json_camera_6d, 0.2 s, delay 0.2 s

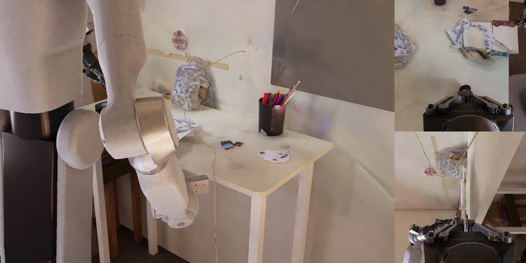R -108 49 1352, -22 -40 89, 0 91 40, 6. L -280 -123 1609, 57 82 4, -44 35 -83, 0. Camera 596, 0 -92 -39
{"right": {"position": [-0.108, 0.049, 1.352], "rotation": [0.976, -0.085, 0.199, -0.003, 0.915, 0.404], "gripper": 0.006}, "left": {"position": [-0.280, -0.123, 1.609], "rotation": [0.689, -0.460, -0.559, -0.441, 0.345, -0.828], "gripper": 0.000}}

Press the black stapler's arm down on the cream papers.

{"right": {"position": [-0.089, 0.064, 1.337], "rotation": [0.977, -0.083, 0.197, 0.000, 0.921, 0.390], "gripper": 0.000}, "left": {"position": [-0.280, -0.127, 1.609], "rotation": [0.687, -0.461, -0.561, -0.441, 0.349, -0.827], "gripper": 0.000}}
